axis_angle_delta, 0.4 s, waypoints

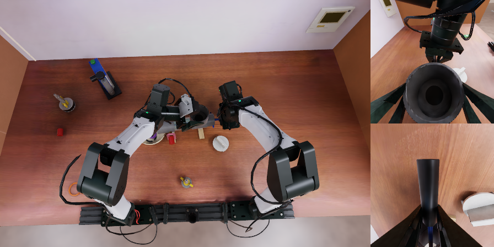R 362 -153 82, 25 4 -97, -96 -9 -26, 22. L 353 -43 153, 9 -91 -40, -100 -9 -2, 74. Camera 37 15 903, 35 0 -94, -4 -100 -1

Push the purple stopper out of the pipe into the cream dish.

right position: -0.3 -2.5 0.0; rotation: -0.07 0.02 1.00 0.3; gripper: 1.1
left position: 0.0 0.5 -2.9; rotation: 0.71 0.58 0.39 5.3; gripper: 6.3
